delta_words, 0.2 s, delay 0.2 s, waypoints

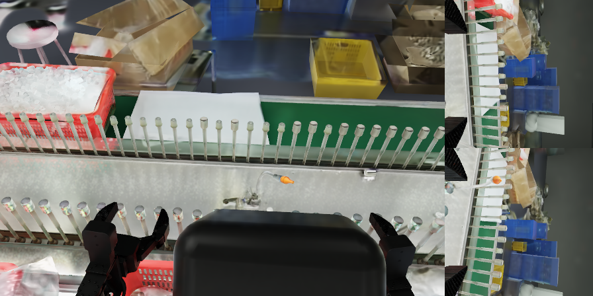R 274 689 412, -11 23 97, 99 -5 13, 104. L -182 693 440, 16 22 96, 99 -1 -16, 103. Camera 1063, 0 75 67, 100 0 0

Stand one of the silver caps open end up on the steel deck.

R left 64 up 3 near 7 tipaway 2 ccw 9 tipright 9 close 43 L left 21 down 20 away 8 tipaway 2 ccw 1 close 48
